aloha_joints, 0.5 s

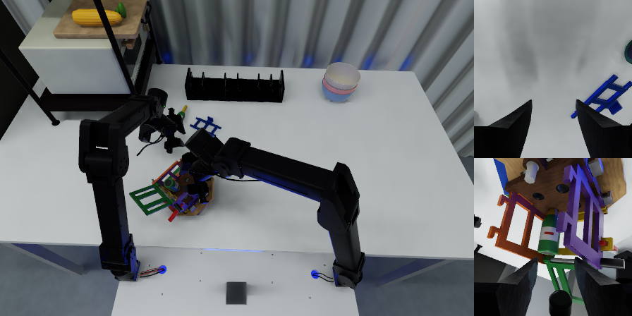R joints 60 115 99 -37 -16 135, 219 164 148, 7 64 -77, -93 -25 -29, 40. L joints -3 118 90 -45 22 -100, 448 209 53, 21 -38 -90, 98 7 20, 49. Camera -171 4 853, 56 1 -83, 2 -100 1
[-0.058, 2.054, 1.579, -0.789, 0.383, -1.738, 0.56, 1.044, 2.004, 1.726, -0.647, -0.274, 2.359, 0.46]

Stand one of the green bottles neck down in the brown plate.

[-0.042, 1.987, 1.323, -0.228, 0.277, -0.938, 0.55, 1.036, 1.987, 1.724, -0.674, -0.278, 2.348, 0.45]
